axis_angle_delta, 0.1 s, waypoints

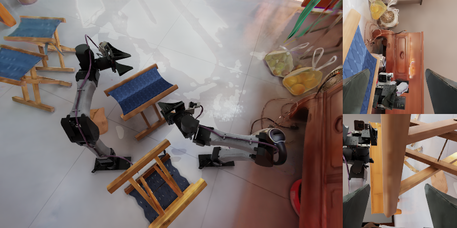R 211 2 300, 87 49 -6, -1 -11 -99, 81. L 413 160 414, 44 -90 -6, -4 -8 100, 81. Camera -182 -21 990, 46 -3 -89, -3 -100 1

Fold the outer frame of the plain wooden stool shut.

right position: 0.0 1.1 0.1; rotation: 0.93 0.03 -0.36 5.6; gripper: 8.0
left position: -1.1 -1.0 0.7; rotation: -0.57 0.44 -0.69 7.9; gripper: 8.0
